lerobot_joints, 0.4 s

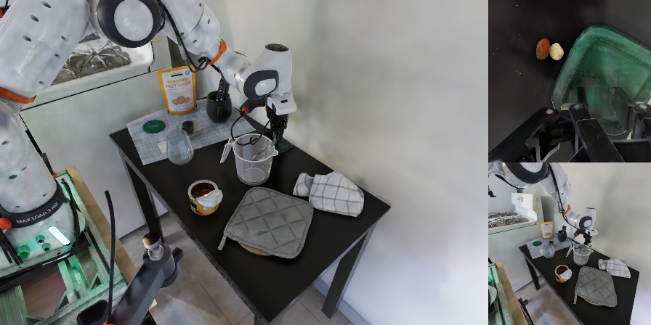R joints 1 50 -8 -88 6 142 60, 719 -69 27, 7 -3 -100, 93 37 5, 25. Camera 86 -670 691, 47 59 -66, 78 -63 -1
{"j1.pos": 1.2, "j2.pos": 50.1, "j3.pos": -7.6, "j4.pos": -87.6, "j5.pos": 6.5, "j6.pos": 141.9, "j7.pos": 59.8, "grip.pos": 30}

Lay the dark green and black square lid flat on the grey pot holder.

{"j1.pos": 0.4, "j2.pos": 52.2, "j3.pos": -6.5, "j4.pos": -85.4, "j5.pos": 8.0, "j6.pos": 140.7, "j7.pos": 59.4, "grip.pos": 30}
